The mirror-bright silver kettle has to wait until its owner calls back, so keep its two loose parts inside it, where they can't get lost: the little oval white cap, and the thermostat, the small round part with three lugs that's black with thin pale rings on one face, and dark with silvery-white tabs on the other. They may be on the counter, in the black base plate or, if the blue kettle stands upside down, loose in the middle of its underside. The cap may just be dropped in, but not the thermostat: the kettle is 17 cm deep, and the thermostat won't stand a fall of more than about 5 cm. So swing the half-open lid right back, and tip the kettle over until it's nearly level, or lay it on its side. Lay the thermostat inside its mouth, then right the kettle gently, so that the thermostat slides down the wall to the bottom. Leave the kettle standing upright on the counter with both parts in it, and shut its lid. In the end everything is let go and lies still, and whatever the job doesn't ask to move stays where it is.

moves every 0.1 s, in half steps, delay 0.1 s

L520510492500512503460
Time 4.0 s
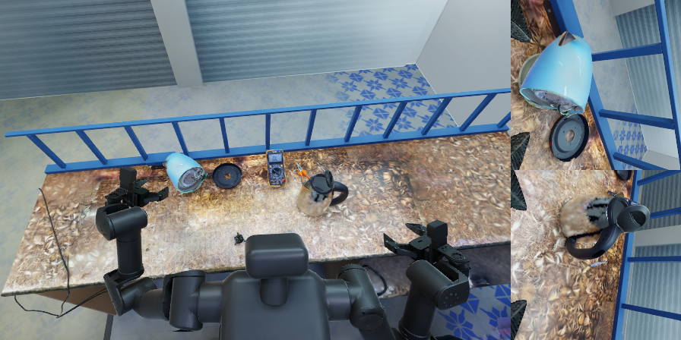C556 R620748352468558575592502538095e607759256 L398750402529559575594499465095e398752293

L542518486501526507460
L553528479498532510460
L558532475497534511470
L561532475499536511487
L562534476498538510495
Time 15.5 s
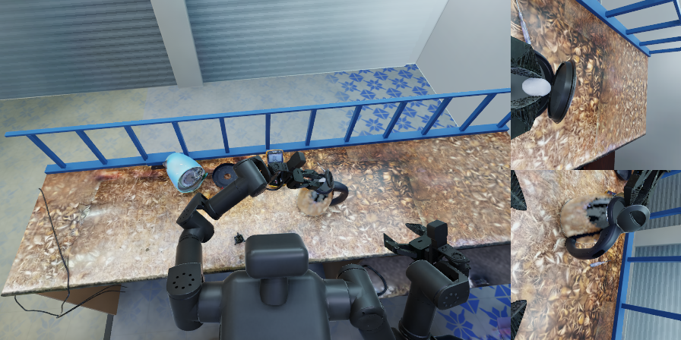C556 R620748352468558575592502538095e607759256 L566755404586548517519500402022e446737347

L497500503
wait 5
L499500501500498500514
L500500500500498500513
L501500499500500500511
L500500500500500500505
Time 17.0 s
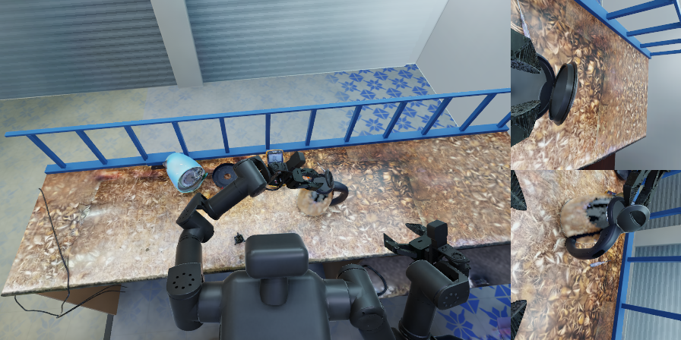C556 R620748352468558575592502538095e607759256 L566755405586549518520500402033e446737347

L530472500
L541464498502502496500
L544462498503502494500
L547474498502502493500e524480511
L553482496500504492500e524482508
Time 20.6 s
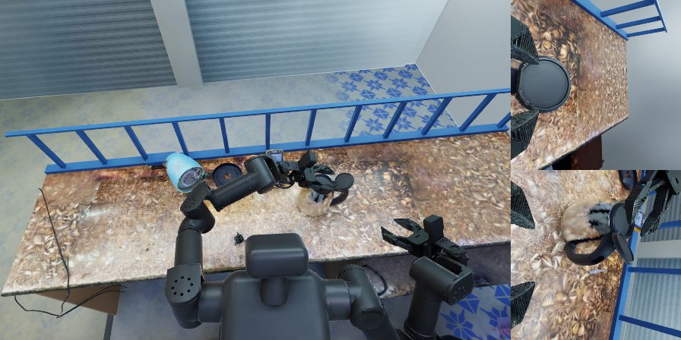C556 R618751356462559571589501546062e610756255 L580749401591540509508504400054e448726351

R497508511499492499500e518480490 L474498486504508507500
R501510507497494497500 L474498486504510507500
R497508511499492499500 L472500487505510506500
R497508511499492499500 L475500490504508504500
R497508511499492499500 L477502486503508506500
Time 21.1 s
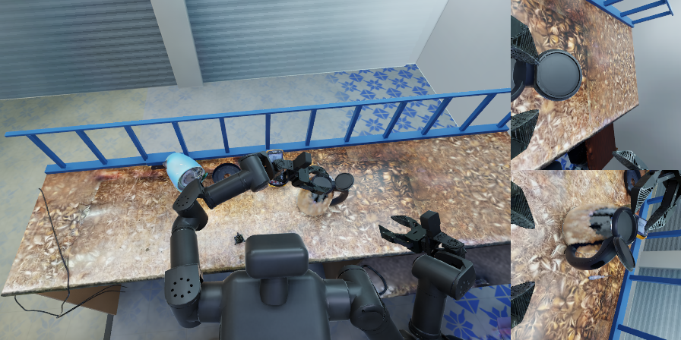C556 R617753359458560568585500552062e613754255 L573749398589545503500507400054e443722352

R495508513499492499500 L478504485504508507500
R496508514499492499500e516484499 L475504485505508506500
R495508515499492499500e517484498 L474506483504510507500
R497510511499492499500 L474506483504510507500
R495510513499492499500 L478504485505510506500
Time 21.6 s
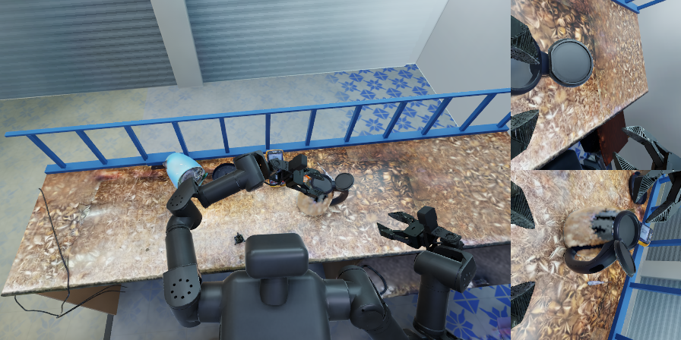C556 R616754362455561565581499558062e616751256 L567750394587550498492510401054e438720352

R498508510499494499500 L479506486504508504500
R497506511499492499500 L479506486503508506500
R496508514500492500500 L477508486503508506500
R495508515500492500500 L475508487505508506500
R495508513499492499500 L474510486505510506500
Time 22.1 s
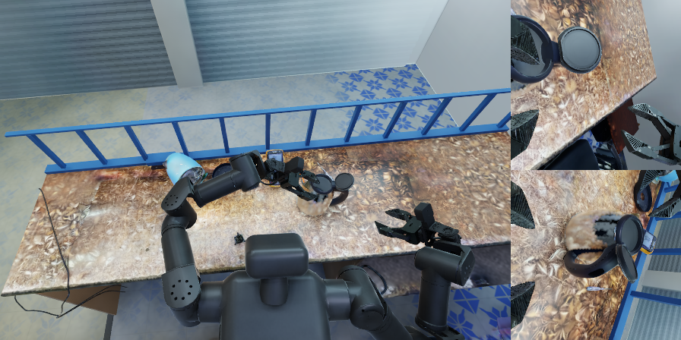C556 R615757365451562561578499563062e619750258 L561752391584554493484512402054e434717351

R495506513499490499500e517484506 L475508485503510506500
R496506514499490499500 L475508487503508506500
R499510511499494499500 L479508489504508504500
R497508511499494499500 L478508490504508504500
R495506513499492499500 L475512490504508507500
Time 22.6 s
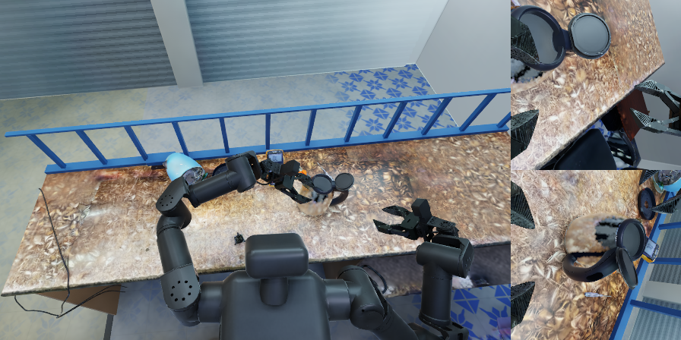C556 R614758368448563557573499568062e622747260 L555754387580558488476514404054e430716350

R495506513500492497500 L472512490504508507500
R495506513500492500500 L474512489503510506500
R497506511500492500500 L475512490503508506500
R497506511499492499500 L475512493504508504500
R495506513499494499500 L475512490504508504500
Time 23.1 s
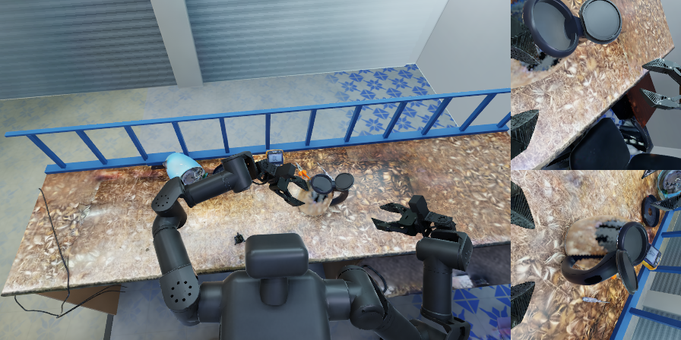C556 R614760371445564553568498573062e624746263 L549757385576563484468515407054e427714349

R497504511500494500500 L479512492503506506500
R497504511501494499500 L479510492503508506500
R497506511499494499500 L476512492504508504500
R497506511499492499500e515484511 L473514494504508504500
R498506513499492499500 L474514492503508506500
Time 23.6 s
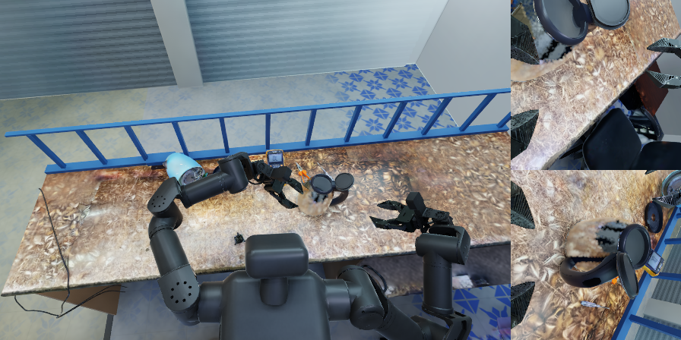C556 R612762374443565550564498577062e626744265 L543760383572566481461516409054e424713348

R499510511499494499500 L474514492503508506500
R497508511499492499500 L474514492503508506500e489508494
R495506513501492499500 L475514490503508506500e489508494
R497504511500494500500 L481512491503506503500
R497506511499494499500 L479512492504506504500
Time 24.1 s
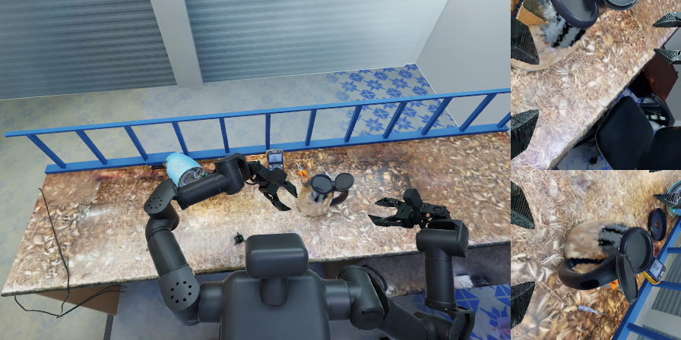C556 R612764376440566546559497581062e628742268 L536763381567570478454517413054e421714347

R497504511499494499500 L475516490503508506500
R495504513499492499500 L475514490503510506500
R495504513500492500500 L475514493503508506500
R495506513501492499500 L473514494503508506500
R497506511499492499500 L472514493503508506500
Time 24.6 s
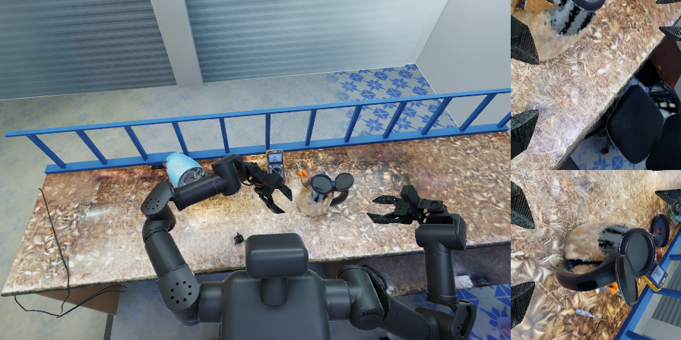C556 R611765379438567542554497584062e630740272 L530766379562574475447516417054e419713346

R497506511499492499500 L474514492503508506500
R497502511 L478512493504506504500
R497504511500494500500 L478512493504506504500
R498504513499492499500e512482513 L475512490503508506500
R498506513499492499500e513480515 L474514492503508506500
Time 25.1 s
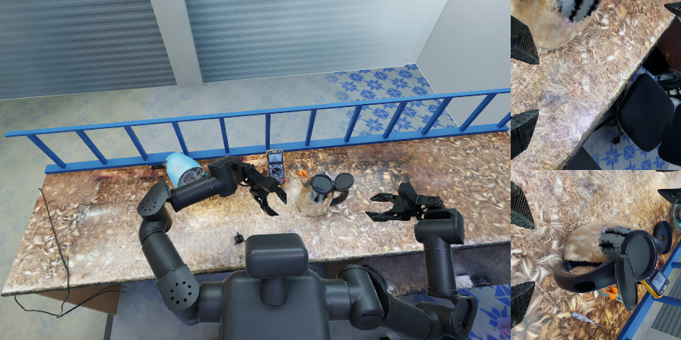C556 R610767381437568537549497587062e632738276 L524769377557577473441516421054e416713345

R498506513500494497500 L475514493503508506500e492510494
R497506511499494499500 L474514492503508506500e490510492
R495506513500492500500 L476512489503508503500
R496504514501492499500 L475514490504510504500
R498504510 L478514490503508506500
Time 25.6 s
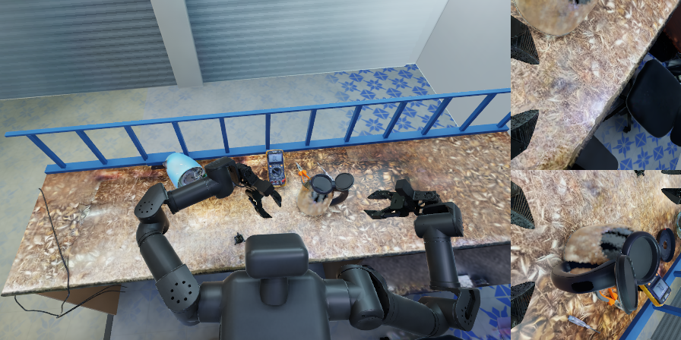C556 R609769384435569533543497590062e634734280 L517772375552581472435516426054e414714343

R497502511499494499500 L478514490503506506500
R497504511499492499500 L475512493503508506500
R496504514500492497500 L474514492503508506500
R496504514499494499500 L475514493503508506500
R496504514500494500500 L474514492503508506500
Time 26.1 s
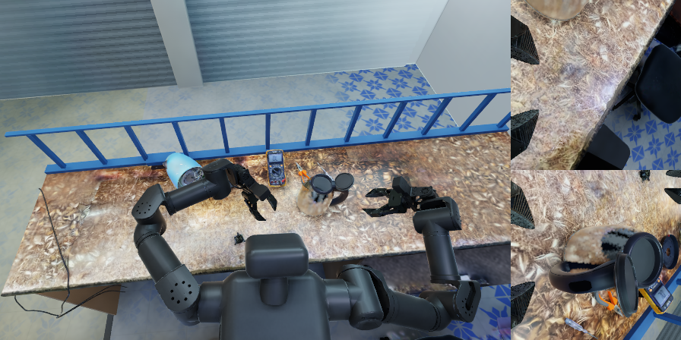C556 R608770387434570529538497593062e635732284 L511776373546584470429514431054e412714342

R498504513501492499500 L474514492503508506500
R498504513499492499500 L471514491503508506500
R497502511 L478512493504508504500
R496502514501494499500 L478512493504508504500
R496504514501492499500 L476512492503508506500
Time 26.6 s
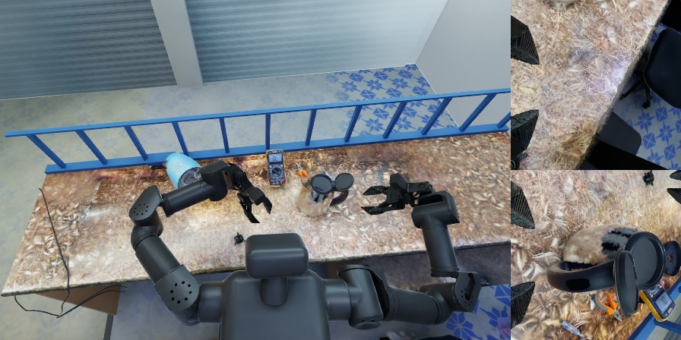C556 R607772389433571525532497595062e636730289 L505779371540587470424513436054e410714340

R496504514499494499500e505484523 L474514492503508506500
R496502514499494499500e503484524 L474514492503508506500e492512491
R498502515500492497500 L472514490503508506500e491512490
R495502515501492499500 L476514489501508504500
R496502517501494499500 L475514490503508506500
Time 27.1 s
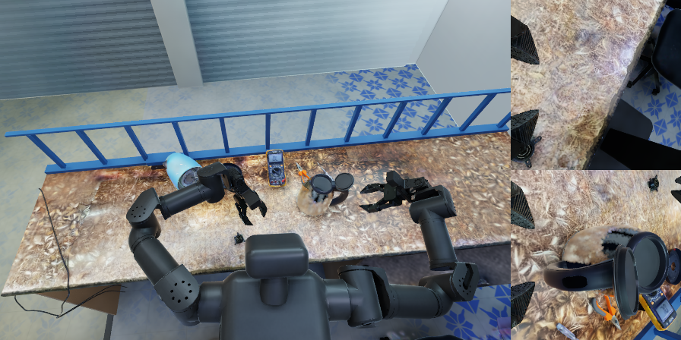C556 R606774392433572520526498597062e636728294 L498782369533589469419510442054e408715339

R496502514500494500500 L479512492503506506500
R495502513500494500500 L478512490501508504500
R495502515501494499500 L475512490504508504500
R494504517501494499500e496496525 L472516493503508506500
R494504517500492500500e494494527 L474514492503508506500
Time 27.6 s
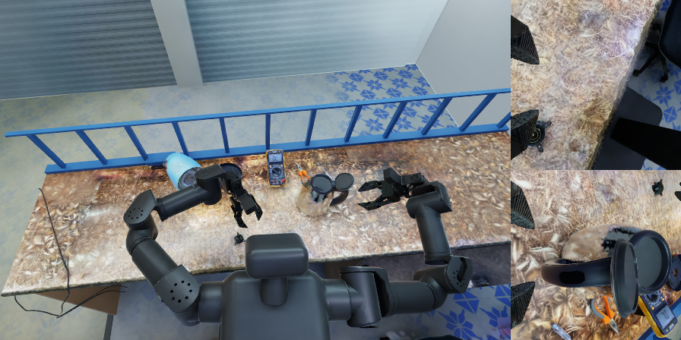C556 R605775395433572516520498598062e634729300 L493785367527591470415508448054e406715337

R496502514499492499500 L475514493503508506500
R496500517500494497500 L472514490503508506500
R492502518501494499500 L474514492503508506500
R494502514500494500500 L476512492503508506500
R494502514500494500500 L481510493503506503500
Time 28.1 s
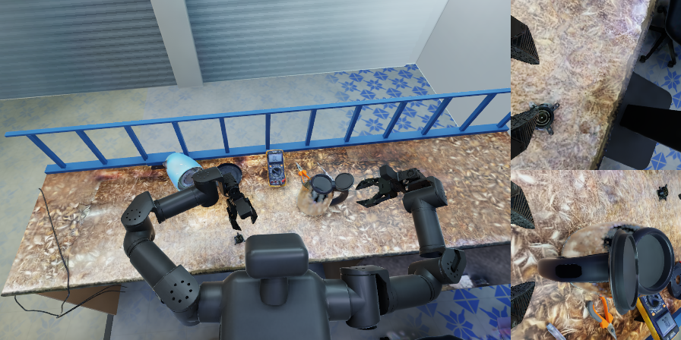C556 R604777398433573511514498599062e632729306 L486788366521593470411505454054e404715335

R495500513e498490518 L482508495503506503500
R494502511500496500500e499488514 L482508495501506504500
R501502507 L485508492501506504500
R498500510501496499500 L486508494
R497502508 L487508495501504501500
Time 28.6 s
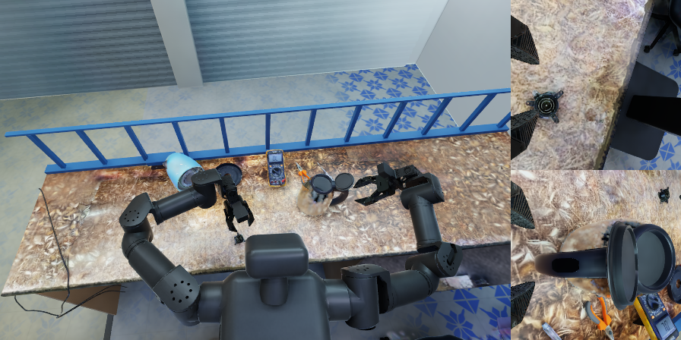C556 R603778400433574508511498599062e631729310 L482790364517594471409503458054e403715334

R495502507500496500500 L489506497503504503500
R497500506 L489506497
R497500508e501486510 L490506495500504503500
R498500507500498500500e504482510 L490506495
R504500504 L493506498
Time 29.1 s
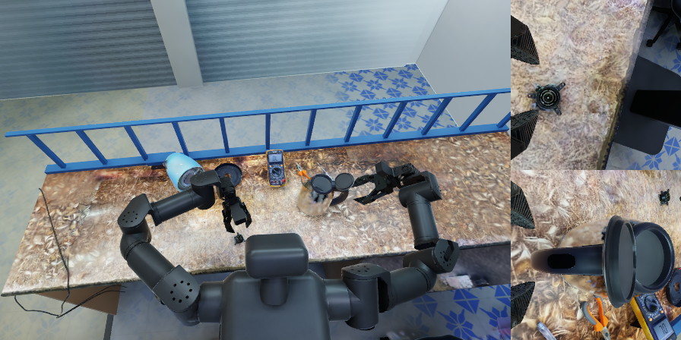C556 R602779402433573506508499600062e630729313 L479792364514595472408502461054e402714333

R501498504501498499500 L493504498501502501500
R500500503 L492504497
R500502503 L493504495500502503500
R498502504500498500500 L494504497
L496504498501502501500
